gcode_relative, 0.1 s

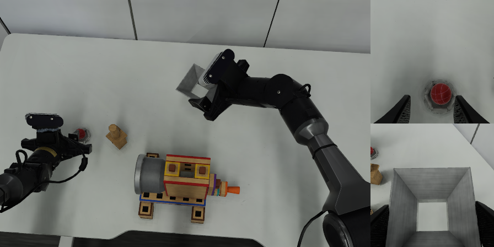R 433 -20 223, 36 67 -65, 89 -45 3, 79. L 348 315 78, 70 2 -71, 0 -100 -2, 40. Camera 28 -14 943, 40 4 -92, 9 -100 0

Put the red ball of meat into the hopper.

T1 G91 G1 X-13.1 Y3.2 Z5.2 A-0.2 B0.2 C2.1 S37.1
T2 G91 G1 X0.8 Y0.0 Z-2.9 A0.0 B0.0 C0.0 S40.8
